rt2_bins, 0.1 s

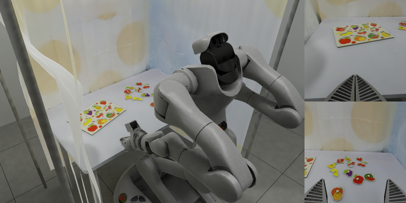R 218 -259 168, 93 1 -36, 1 -100 2, 119. L 147 205 68, 82 -7 -57, -8 -100 0, 0. Base. Camera -592 684 895, 61 -56 -56, -68 -73 0

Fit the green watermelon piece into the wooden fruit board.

0 128 128 128 128 128 128 3 128 128 128 128 128 128 255 132 129 128
